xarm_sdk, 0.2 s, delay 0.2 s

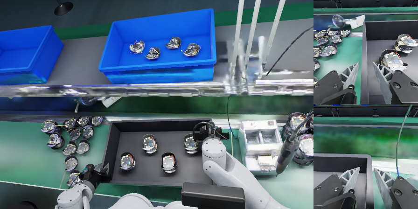R 419 14 99, 77 5 -63, 6 -100 -1, 34. L 208 481 96, 75 5 -66, 5 -100 -1, 34. Camera 7 0 987, 49 26 -83, 14 -97 -22
right.set_servo_cartesian([419.4, 14.0, 99.5, -178.8, -50.8, 2.4])
right.set_gripper_position(349)
left.set_servo_cartesian([207.9, 481.1, 95.6, -178.7, -48.4, 2.0])
left.set_gripper_position(352)

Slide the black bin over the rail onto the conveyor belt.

right.set_servo_cartesian([417.9, 9.5, 93.0, -179.6, -50.2, 2.9])
right.set_gripper_position(352)
left.set_servo_cartesian([208.0, 478.0, 92.8, -179.8, -48.0, 2.4])
left.set_gripper_position(361)
